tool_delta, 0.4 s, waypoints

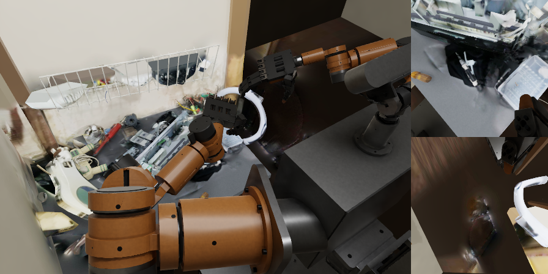R 303 885 1073, 24 97 1, 78 -19 -60, 150, tips -94 -45 168, -183 -205 112, -160 -230 112, -38 -90 42, -18 -109 35. L 88 941 921, 3 100 3, -46 -1 89, 57, tips -95 74 149, -108 131 153, -84 150 151, -37 91 42, -19 109 34. Camera 1059, 0 74 68, 100 0 0

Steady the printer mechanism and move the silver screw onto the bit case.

R500500500500500500500t500500500i500500499m500500500r500500500l500500500 L512494482500500500499t500500500r500500500l500500500
